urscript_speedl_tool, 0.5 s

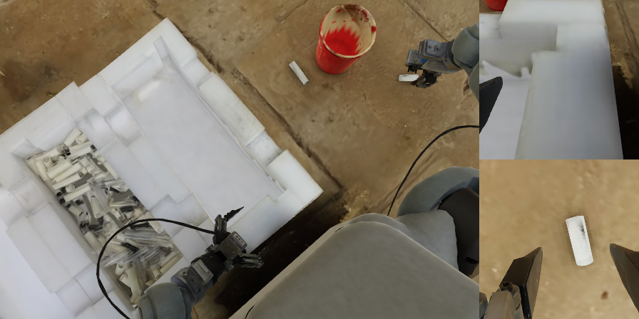R 503 1249 528, -9 98 19, 18 -17 97, 53. L 44 1089 87, 65 46 60, 68 -1 -73, 101. Camera 1331, 0 98 22, 100 0 0

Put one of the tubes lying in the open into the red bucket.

speedl(in_tool([-0.015, 0.008, 0.017, -0.01, -0.04, -0.01]), a=5) # right
rq_move(124) # right
speedl(in_tool([0.004, 0.011, 0.031, -0.06, 0.01, 0.03]), a=5) # left
rq_move(0) # left
